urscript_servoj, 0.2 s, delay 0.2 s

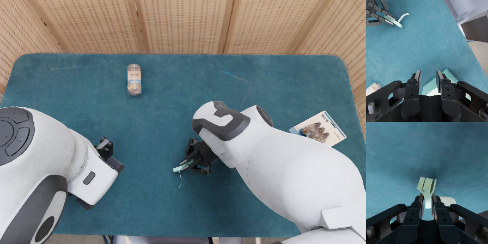R joints 18 26 -2 -130 59 130 -15, 426 -6 41, -28 59 -76, -90 -44 -2, 11. L joints -11 -41 1 -157 2 120 64, 340 192 303, 8 1 -100, -86 51 -7, 26. Camera 245 -13 876, 37 3 -93, 9 -100 0
servoj([0.3141, 0.4514, -0.0283, -2.2615, 1.0235, 2.2671, -0.2539]) # right
rq_move(221) # right
servoj([-0.1922, -0.7127, 0.0132, -2.7383, 0.0408, 2.1022, 1.1106]) # left
rq_move(178) # left

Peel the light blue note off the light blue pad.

servoj([0.2901, 0.2335, -0.0590, -2.3754, 1.0216, 2.2719, -0.0640]) # right
rq_move(254) # right
servoj([-0.2968, -0.5998, 0.0068, -2.7258, 0.0699, 2.2378, 1.3039]) # left
